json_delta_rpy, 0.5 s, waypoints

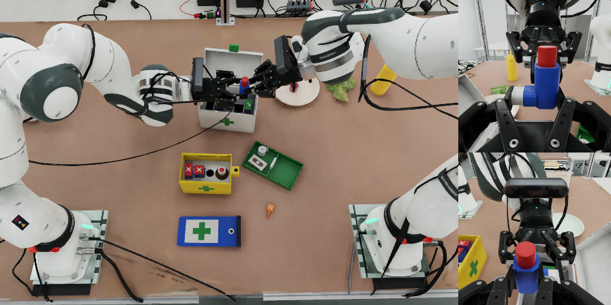R 405 -67 248, 2 86 -52, 100 -2 0, 31. L 420 -61 220, -1 -100 0, -100 1 1, 62. Camera -231 7 1070, 44 -1 -90, -3 -100 0

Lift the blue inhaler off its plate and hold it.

{"right": {"position": {"x": -0.2, "y": 0.0, "z": -0.2}, "rotation": {"roll": 0.1, "pitch": -0.1, "yaw": 0.0}, "grip": 0.00}, "left": {"position": {"x": -1.9, "y": -4.9, "z": 3.1}, "rotation": {"roll": -0.4, "pitch": -0.5, "yaw": -0.1}, "grip": 0.89}}
